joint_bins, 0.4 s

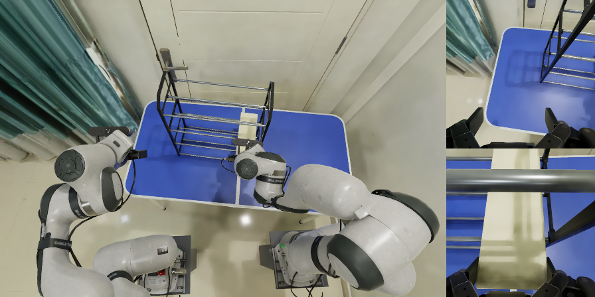R joints 17 -11 14 -158 -54 161 90, 397 -90 158, 45 -9 -89, -19 -98 1, 89. L joints 8 -63 3 -163 -2 128 12, 351 356 380, 47 -1 -88, -2 -100 -1, 89. Camera 8 33 1164, 40 -2 -91, -5 -100 1

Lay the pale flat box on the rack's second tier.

142 106 125 120 163 117 102 255 128 128 128 128 128 128 128 255
